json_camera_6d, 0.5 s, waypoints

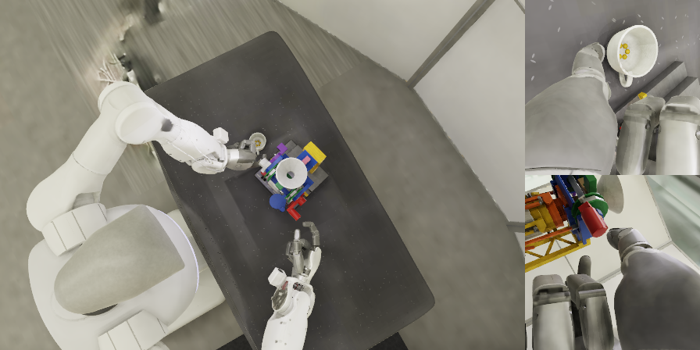R 111 156 1066, -34 -92 -21, -53 37 -76, 33, tips -49 -76 196, -46 -116 195, -23 -77 97, -4 -81 91, 15 -88 82. L -36 -97 1284, 37 -57 73, 88 46 -9, 79, tips -55 54 200, -54 147 199, -21 75 100, -1 76 94, 18 83 84. Camera 1322, 0 -16 -99
{"right": {"position": [0.111, 0.156, 1.066], "rotation": [-0.778, 0.146, 0.611, -0.528, 0.374, -0.762], "gripper": 0.033, "thumb": [-0.049, -0.076, 0.196], "index": [-0.046, -0.116, 0.195], "middle": [-0.023, -0.077, 0.097], "ring": [-0.004, -0.081, 0.091], "little": [0.015, -0.088, 0.082]}, "left": {"position": [-0.036, -0.097, 1.284], "rotation": [0.288, -0.681, -0.674, 0.884, 0.459, -0.086], "gripper": 0.079, "thumb": [-0.055, 0.054, 0.200], "index": [-0.054, 0.147, 0.199], "middle": [-0.021, 0.075, 0.100], "ring": [-0.001, 0.076, 0.094], "little": [0.018, 0.083, 0.084]}}

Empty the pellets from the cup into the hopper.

{"right": {"position": [0.111, 0.155, 1.066], "rotation": [-0.778, 0.145, 0.611, -0.529, 0.374, -0.762], "gripper": 0.036, "thumb": [-0.049, -0.076, 0.196], "index": [-0.045, -0.115, 0.195], "middle": [-0.023, -0.077, 0.097], "ring": [-0.004, -0.081, 0.091], "little": [0.015, -0.088, 0.082]}, "left": {"position": [-0.031, -0.104, 1.295], "rotation": [0.291, -0.679, -0.674, 0.883, 0.461, -0.084], "gripper": 0.082, "thumb": [-0.055, 0.054, 0.200], "index": [-0.054, 0.147, 0.199], "middle": [-0.021, 0.075, 0.100], "ring": [-0.001, 0.076, 0.094], "little": [0.018, 0.083, 0.084]}}
